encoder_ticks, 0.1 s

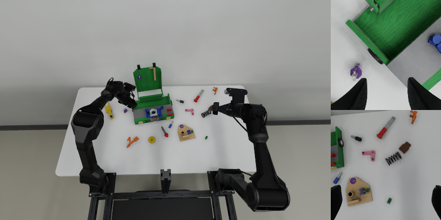R joints -2 62 -62 7 60 -1, 276 -292 307, 56 9 -82, -1 -99 -12, 98. L joints -12 117 -88 -7 57 23, 420 190 109, 11 -15 -98, -53 -85 7, 42. Camera -126 -9 991, 50 -1 -87, -2 -100 1
2028,2758,1348,2131,2728,2033,98,1908,3375,1047,1963,2696,2313,42

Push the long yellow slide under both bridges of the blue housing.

2028,2758,1348,2131,2728,2033,100,1957,3358,1075,1998,2683,2141,41
